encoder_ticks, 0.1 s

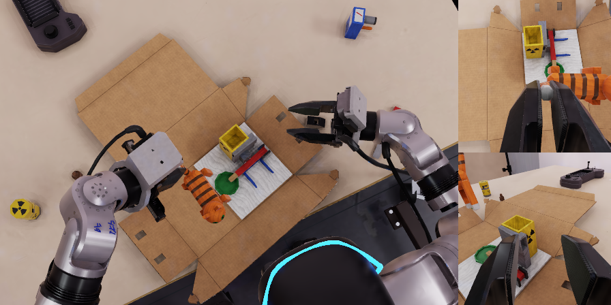R joints -11 -51 1 -3 51 9 52, 293 -128 113, 50 86 -10, 85 -51 -13, 36. L joints -87 76 -50 -11 -58 51 -56, 281 79 189, 13 -67 -74, -98 -20 1, 9. Camera 123 67 918, 20 -9 -98, -41 -91 0
1919,1471,2062,2014,2627,2156,2639,36,1059,2917,1480,1923,1386,2628,1407,9

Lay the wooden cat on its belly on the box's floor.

1966,1460,2018,1963,2651,2206,2509,43,1055,2931,1457,1813,1363,2767,1514,0
